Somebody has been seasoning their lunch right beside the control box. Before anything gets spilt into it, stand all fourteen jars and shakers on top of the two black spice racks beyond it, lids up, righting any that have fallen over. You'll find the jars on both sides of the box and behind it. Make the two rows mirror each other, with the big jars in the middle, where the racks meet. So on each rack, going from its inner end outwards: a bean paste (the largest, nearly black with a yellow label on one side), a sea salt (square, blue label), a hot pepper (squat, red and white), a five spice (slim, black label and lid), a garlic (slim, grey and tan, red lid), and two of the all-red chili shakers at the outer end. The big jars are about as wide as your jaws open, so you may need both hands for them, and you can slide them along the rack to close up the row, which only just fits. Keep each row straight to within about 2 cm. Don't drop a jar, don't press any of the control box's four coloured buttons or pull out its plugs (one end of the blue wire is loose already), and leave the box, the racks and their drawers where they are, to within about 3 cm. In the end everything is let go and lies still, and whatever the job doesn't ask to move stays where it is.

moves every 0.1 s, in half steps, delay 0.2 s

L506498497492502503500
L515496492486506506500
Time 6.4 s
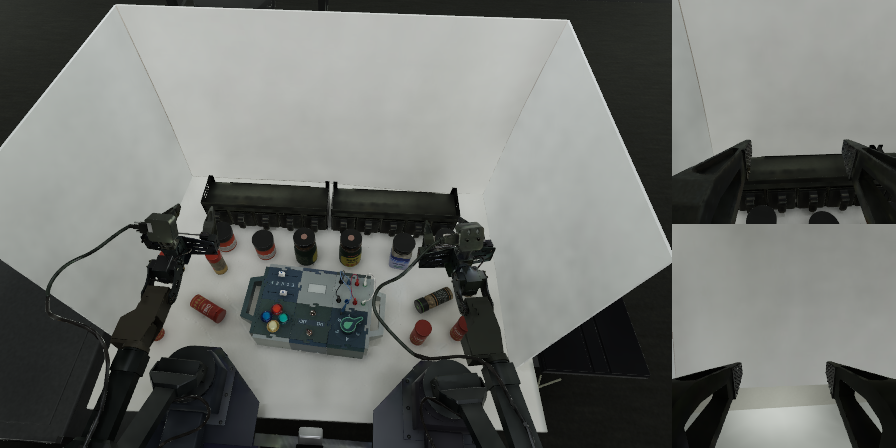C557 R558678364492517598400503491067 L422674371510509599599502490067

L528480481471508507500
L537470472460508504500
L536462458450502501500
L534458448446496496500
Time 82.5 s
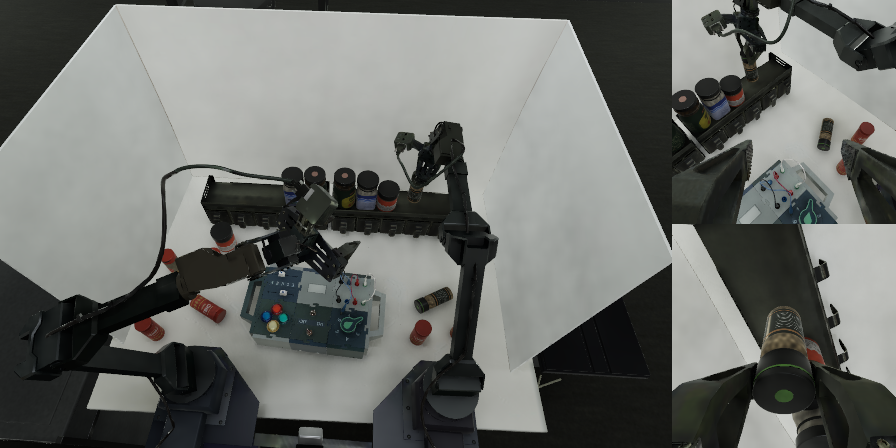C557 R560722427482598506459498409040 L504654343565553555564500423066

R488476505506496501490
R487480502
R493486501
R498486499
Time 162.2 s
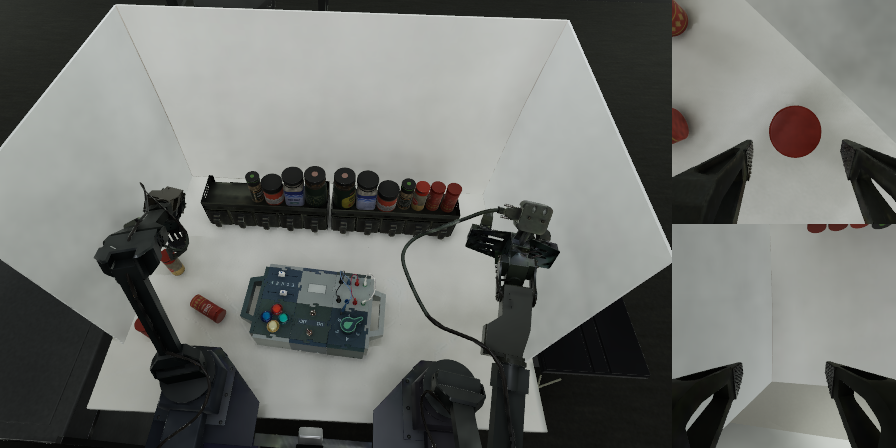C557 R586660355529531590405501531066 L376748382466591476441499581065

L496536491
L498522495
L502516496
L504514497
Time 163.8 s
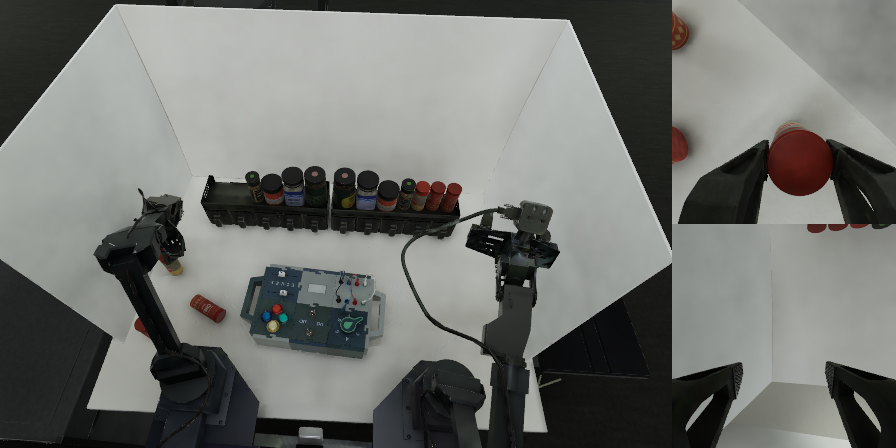C557 R586660355529531590405501531066 L374750380466590473443503582041

L531404587507588499490
L529406590507588499490
L531410591507588499490
L536412591507590499490
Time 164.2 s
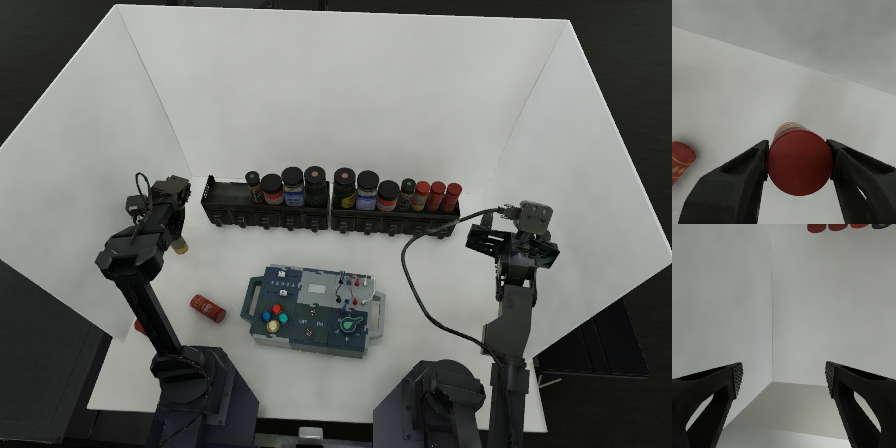C557 R586660355529531590405501531066 L380737392460591491488505599041

L539416589509590500490
L542416588510590498490
L544418584510590498490
L546420583511588497490
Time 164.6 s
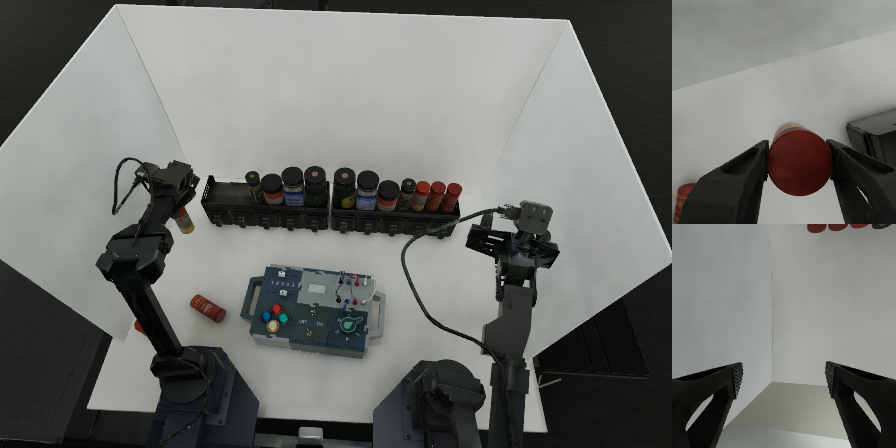C557 R586660355529531590405501531066 L386728406464593511544507590041

L548428580511588497490
L550436576509588496490
L549448569507588495490
L546456563507586495490
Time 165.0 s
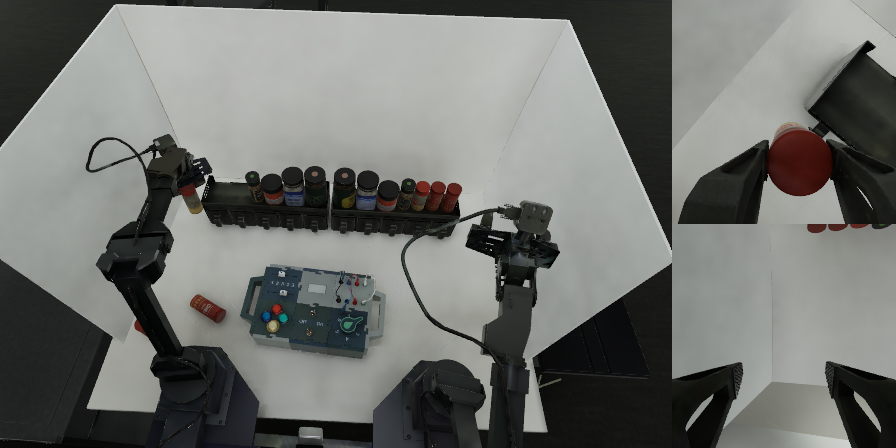C557 R586660355529531590405501531066 L394719419478593528586504551041

L544460555508584493490
L545462551508586493490
L546466545508586493490
L548468541508586493490
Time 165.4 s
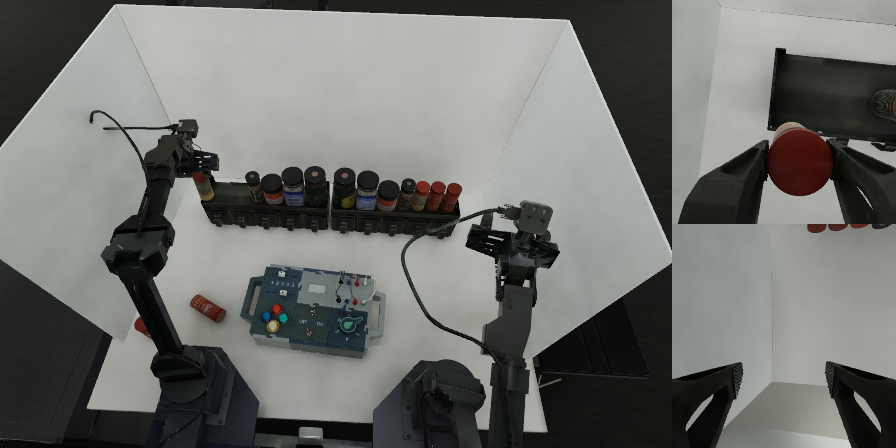C557 R586660355529531590405501531066 L402716428500594534600501496041

L548470534510586494490
L550472529510586494490
L550478524511586492490
L551480520513586493490
